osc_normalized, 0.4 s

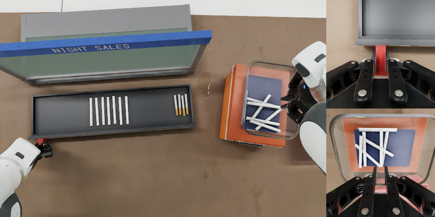R 559 -318 243, -1 0 -100, 99 -14 -1, 18. L 449 401 44, 34 3 -94, 9 -100 0, 18. Camera 446 18 877, 15 -2 -99, 0 -100 2

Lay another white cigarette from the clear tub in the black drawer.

[0.002, -0.001, -0.155, 0.007, 0.005, -0.009, 0.46, 0.000, 0.000, 0.000, 0.000, 0.000, 0.000, 1.00]
